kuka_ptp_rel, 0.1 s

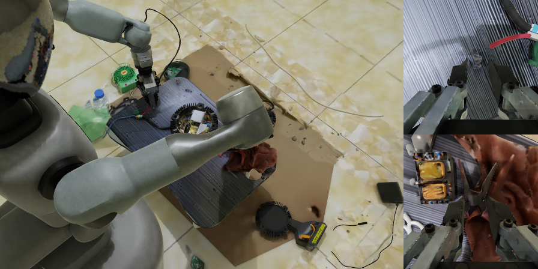R joints 45 71 -118 80 146 -29 17, 556 -148 22, 16 5 -99, 32 -95 0, 23. L joints -26 -40 86 -82 -23 -3 58, 438 217 17, -14 -31 -94, -91 41 0, 23. Camera -34 -574 1187, 37 40 -84, 73 -68 0

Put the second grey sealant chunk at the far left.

R: GRIP(7.4)
L: PTP_REL {A1 0.18, A2 -0.07, A3 0.04, A4 0.05, A5 0.06, A6 -0.01, A7 -0.21}
L: GRIP(23.4)
